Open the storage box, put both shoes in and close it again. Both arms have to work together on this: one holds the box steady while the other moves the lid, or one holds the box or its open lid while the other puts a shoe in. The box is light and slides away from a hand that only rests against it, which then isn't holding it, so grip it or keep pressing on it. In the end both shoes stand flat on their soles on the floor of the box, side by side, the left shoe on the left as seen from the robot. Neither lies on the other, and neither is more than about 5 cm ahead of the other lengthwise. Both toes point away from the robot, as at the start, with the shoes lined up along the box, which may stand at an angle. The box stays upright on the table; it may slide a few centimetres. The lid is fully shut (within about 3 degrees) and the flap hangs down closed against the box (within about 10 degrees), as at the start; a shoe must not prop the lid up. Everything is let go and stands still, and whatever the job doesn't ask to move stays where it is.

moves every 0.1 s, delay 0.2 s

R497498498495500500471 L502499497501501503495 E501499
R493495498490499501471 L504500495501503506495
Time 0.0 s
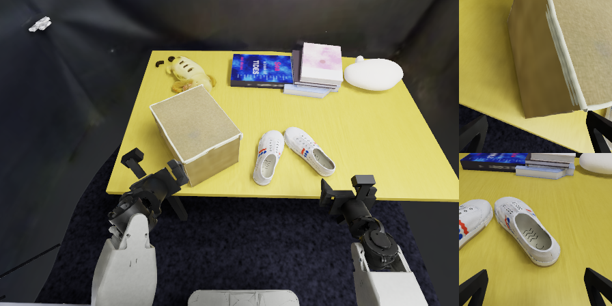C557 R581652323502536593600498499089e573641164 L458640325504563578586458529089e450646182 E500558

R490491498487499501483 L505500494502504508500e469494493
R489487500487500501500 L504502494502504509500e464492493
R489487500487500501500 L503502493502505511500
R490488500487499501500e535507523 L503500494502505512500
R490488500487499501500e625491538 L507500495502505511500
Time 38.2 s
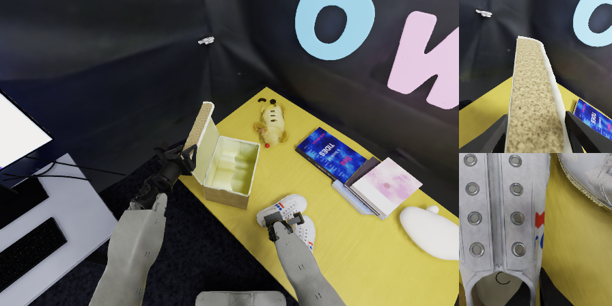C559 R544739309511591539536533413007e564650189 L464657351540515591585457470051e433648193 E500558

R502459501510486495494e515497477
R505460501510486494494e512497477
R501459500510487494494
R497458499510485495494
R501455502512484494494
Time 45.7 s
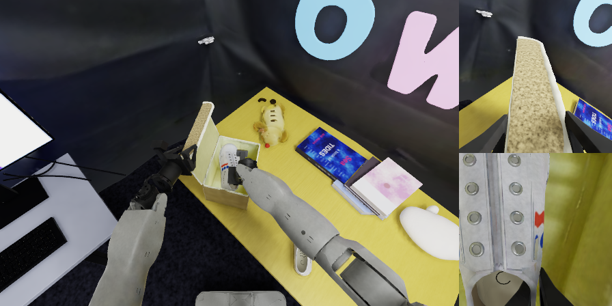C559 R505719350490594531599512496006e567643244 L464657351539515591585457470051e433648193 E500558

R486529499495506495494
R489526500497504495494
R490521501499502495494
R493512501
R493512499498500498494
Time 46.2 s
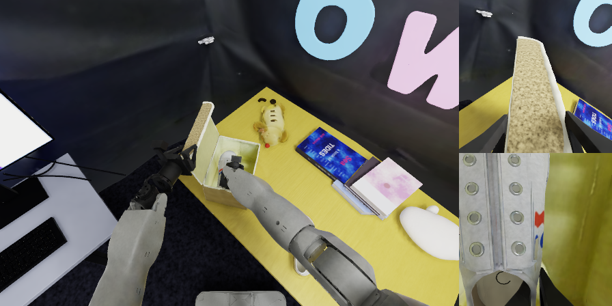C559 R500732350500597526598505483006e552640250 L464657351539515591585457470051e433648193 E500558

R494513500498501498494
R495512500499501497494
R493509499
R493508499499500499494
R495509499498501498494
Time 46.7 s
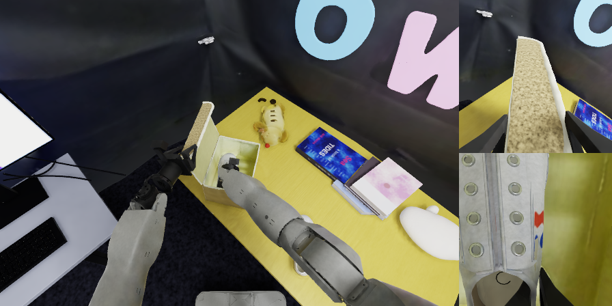C559 R498738351504597524598501481006e546637254 L464657351539515591585457470051e433648193 E500558

R495506499
R493505500e494495510
R495509498499501499494e493493510
R499507499
R498505497
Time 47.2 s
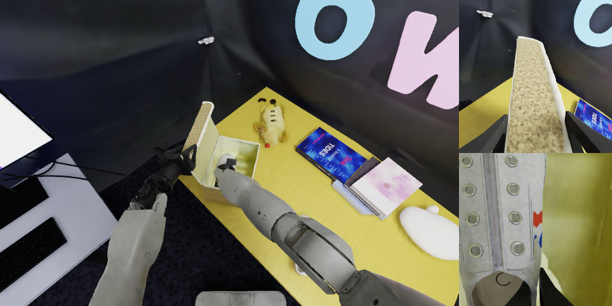C559 R496740351506597524598499479006e542634257 L464657352539515591586457470051e433648194 E500558

R499506496
R499506495
R499506495
R500506496
R500505496
R499504497
R499504498
R499503498
R500504498
R500504498
R499503498
R500504498
R500504498
R500504498
R500504498
R500503498
R500504497
R500504498
R499504498
R499503498
R500504497
R500504498
R499504498
R499503498
R500504497499499500514
R500504497499499500511
R500503498499500500509
R503503498 L499503501
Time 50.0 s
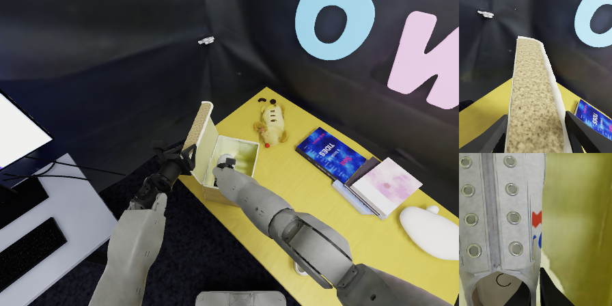C559 R495740352506597523598499479011e540632259 L463657352539515591586458470051e433648194 E500558

R502503498 L499502501
R501502499 L499502500
R500495499 L499503500
R501488499501500501500 L499503500
R500484501504501505500 L500502501
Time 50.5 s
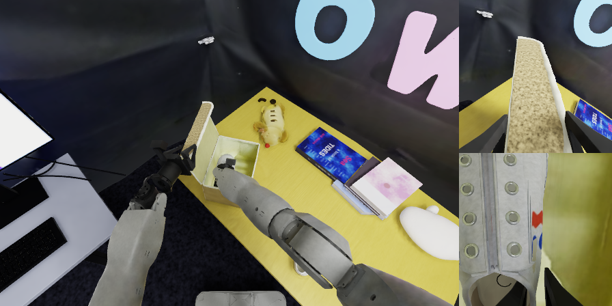C559 R496740352507597523598498479016e541633259 L464657352539515591586458470051e433648194 E500558

R505486500505502506500
R510483501509502508500 L499502500
R510479502512501510500 L500502500
R512477501514498509514 L500502500
R515477500514496506514
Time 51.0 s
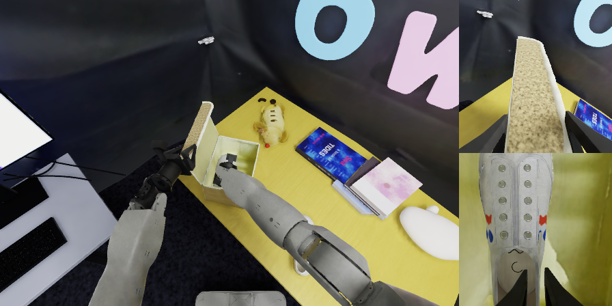C559 R494729353496594533597511479016e552639251 L464657352539515591586458470051e433648194 E500558

R518471501514495505508
R516465500514494505500
R517459498513493504500
R519458497511494503500
R524468486507496501500e532506473
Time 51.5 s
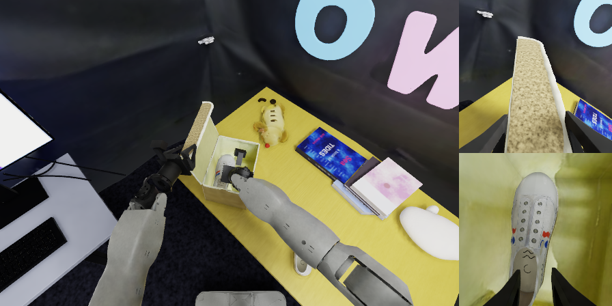C559 R499711354482582554596527492029e572645239 L463657352539515591586458470051e433648194 E500558

R528478476504497499500e530507467
R526495465499499499500
R523506462496499498500
R523509468495501498500
R525506471496501498500
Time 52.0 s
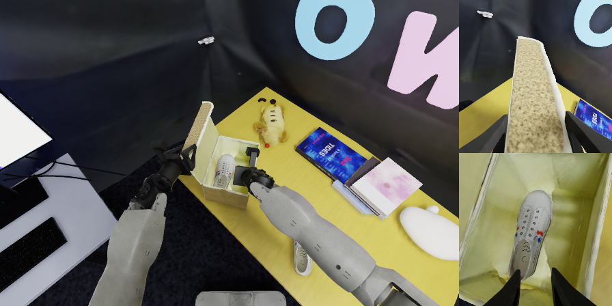C559 R508697345476576560596529501029e587646227 L463657352539515591586458470051e433648194 E500558

R525504471497501498500e511504468
R525504468496501497500e509504465
R516508475497501498500
R510509473496499499500
R517507472496500499500
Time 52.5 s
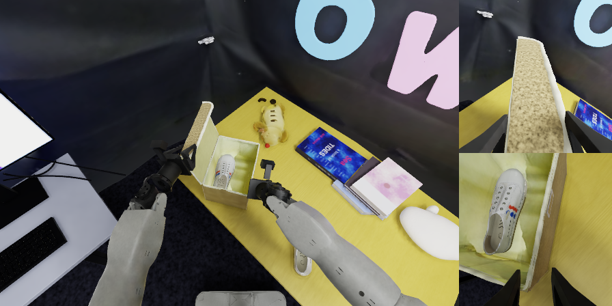C559 R521698331482581556597525496029e594647214 L463657352539515591586458470051e433648194 E500558

R524506470496501498500e509500468
R519508478497501497500e501502473
R515513476497501498500
R512514472496500499500
R518512472496501498500
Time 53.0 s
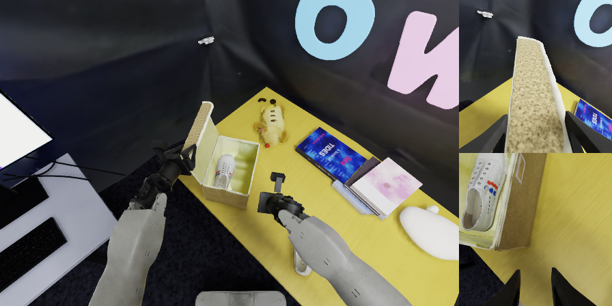C559 R529701320485584552598521494029e598646202 L463657352539515591586458470051e433648194 E500558

R523516470495501497500e506498472
R524517470495501497500e504497470
R521518468495501498500
R511513476497500499500 L500502500
R515512477497501498500
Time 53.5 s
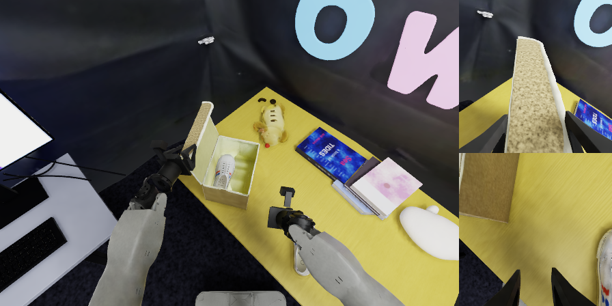C559 R538705308489588547598517491029e601644192 L463657352539515591586458470051e433648194 E500558

R520513475496501497500
R521513474496501498500e505495476
R522516470495501498500e504494474
R522518468495501497500
R519518467495501497500
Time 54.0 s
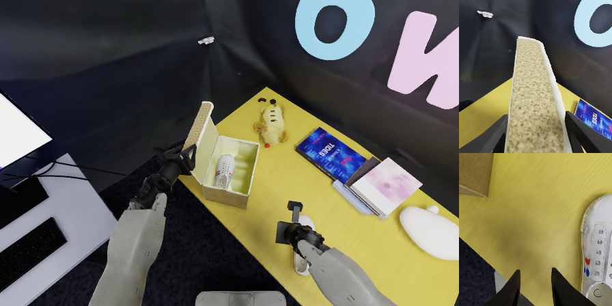C559 R546711295492591541598513489029e605641182 L463657352539515591586458470051e433648194 E500558

R514512478497501498500
R514510481497500499500
R514508483498501499500
R516508485498501498500e500497485
R512509484497501498500e497498485
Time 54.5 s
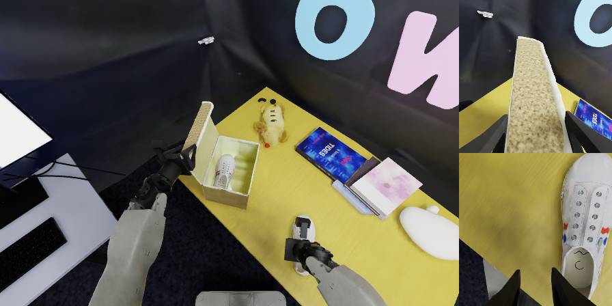C559 R553717282495594534599510487029e608638173 L463657352539515591586458470051e433648194 E500558

R506509486
R502506490
R504505493
R504505493499500499500 L500502500
R506505493
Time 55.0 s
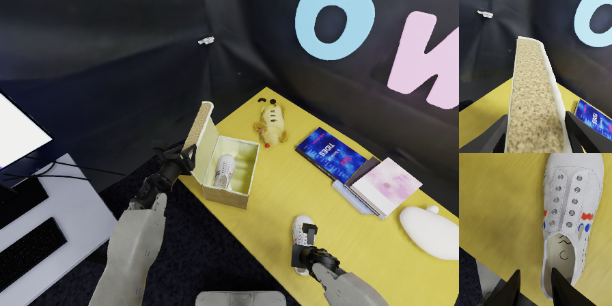C559 R558719277498595532599507486029e609636169 L463657352539515591586458470051e433648194 E500558

R505505494
R506505493499500499500e497500493
R506505494e496501493
R503503496
R499502498
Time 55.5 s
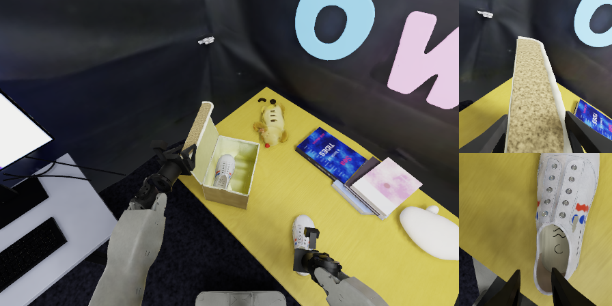C559 R560721274499595531599506486029e610635167 L463657352539515591586458470051e433648194 E500558

R499502499
R499502500
R500502500
R500502500
R500502500
R500502500
R500502500
R500502500
hold
L500502500
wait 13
R498513503498501499500
R496524506496502497500 L500502500
R495528509496502497500
R494524510498501498500
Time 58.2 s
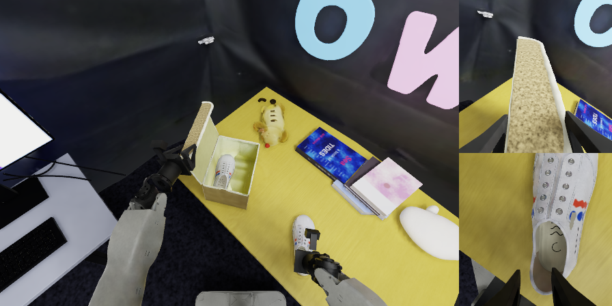C559 R560724273500596529599504485029e608635167 L463657352539515591586458470051e433648194 E500558

R498515507
R500514506e489508505
R502516505500500498500e489507505
R500516503
R500512505
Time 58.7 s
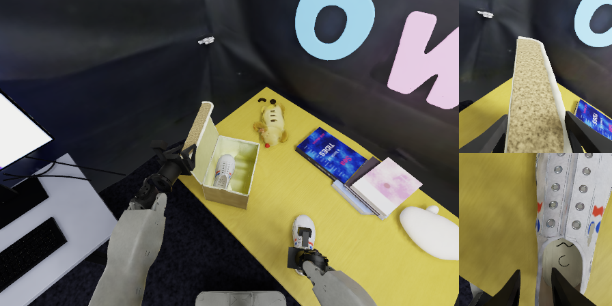C559 R559732276503596526599501484029e602640172 L463657352539515591586458470051e433648194 E500558

R501510505
R501508505 L500502499
R500509503499500500500
R499507503
R500507504
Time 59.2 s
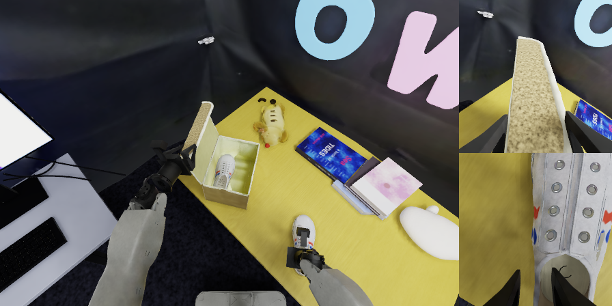C559 R560738277505597525599499483029e599641174 L463657352539515591586458470051e433648194 E500558

R500508503
R500507502
R500504501e494503499
R499501502e495503499
R498501501
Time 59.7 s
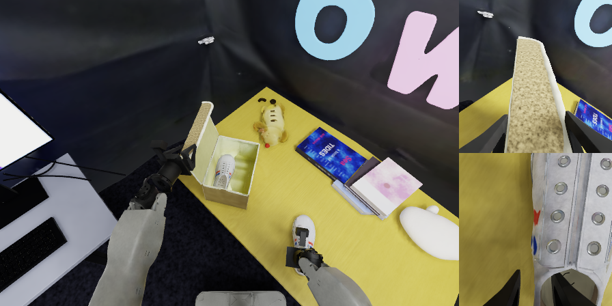C559 R560741278504597524599500484029e599642176 L463657352539515591586458470051e433648194 E500558

hold
R501502500
R501502500
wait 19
R500502500500500499471 L500502500
R500502500500500499471
R498501500500500500485
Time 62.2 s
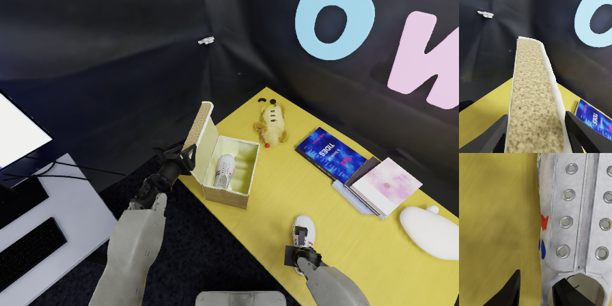C559 R559741279504597525599500483022e597642176 L463657352539515591586458470051e433648194 E500558

R498502501500500501494
R498502501500500501494
R498502500500500501494 L500502500
R496492502501500501494
R495482504501499502494
R486471513504497504494
R482463524507495503494
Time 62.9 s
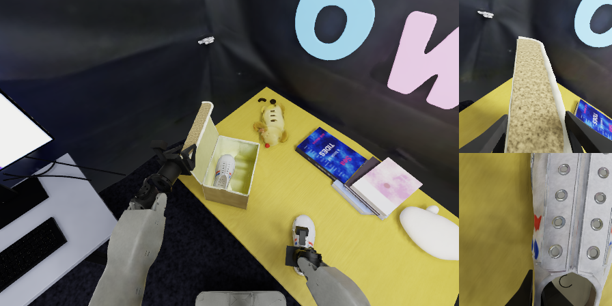C559 R560740279506597525599498483006e597642175 L463657352539515591586458471051e433648194 E500558

R480460533509493503494
R478460538510493504494
R478461539510493504494
R478461537510493504494
R475460537510493505494
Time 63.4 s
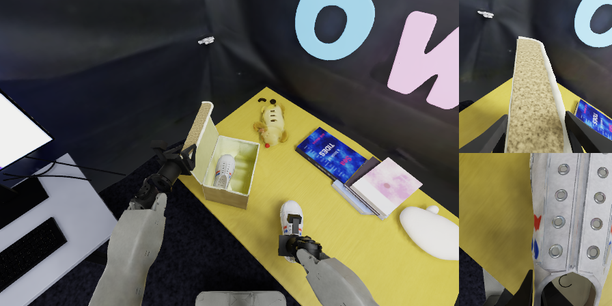C559 R547723289491594534599511495006e600642178 L463657352539515591586458471051e433648194 E500558

R475458539510493505494e513503531
R476458540510493505494e515502535
R478458542511493505494
R482459542511494504494
R478460539511494505494
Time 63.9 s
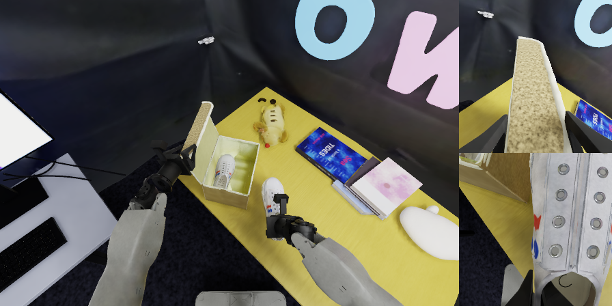C559 R532707302475587542597523510006e604643189 L463657352539515591586458471051e433648194 E500558

R473459539511493505494e506501538
R472460540510494505494e505500542
R476469541508496503494
R482479542507500500494
R482487533505501500494
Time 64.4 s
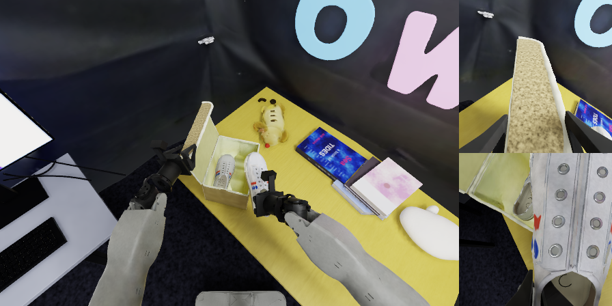C559 R518690317460577549591531526006e606643204 L463657352539515591586458471051e433648194 E500558

R475492528e484504531
R473496529502500499494e483503535
R479495533502502498494
R482491535503502499494
R483492528503502499494
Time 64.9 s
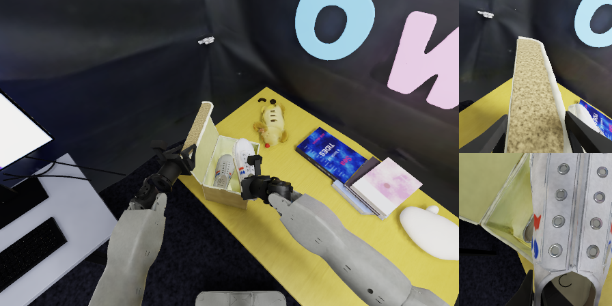C559 R507687332459575552591530529006e599645220 L463657352539515591586458471051e433648194 E500558

R486496522
R487496517e495498522
R489496515e499496521
R494493516
R502493516503502499494
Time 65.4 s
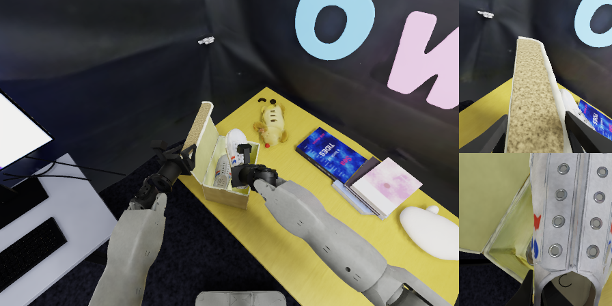C559 R501686342461575553592528528006e591645229 L463657352539515591586458471051e433648194 E500558

R501495512502502499494
R498496511
R495496511e500497514
R494494512e501497515
R497493513503501499494
